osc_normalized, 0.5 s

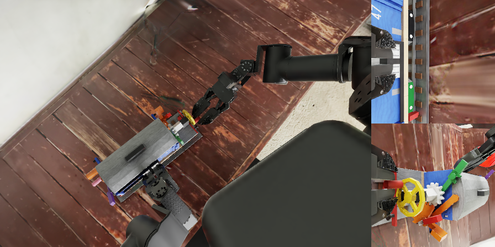R 313 -177 100, 12 85 -51, 99 -15 -1, 14. L 301 76 117, 49 -8 -87, 16 99 0, 10. Camera 180 48 953, 18 -20 -96, -75 -66 0

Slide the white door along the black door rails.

[0.000, 0.001, 0.000, 0.001, -0.012, -0.005, 0.22, -0.005, -0.007, 0.001, -0.006, 0.002, -0.005, 0.34]
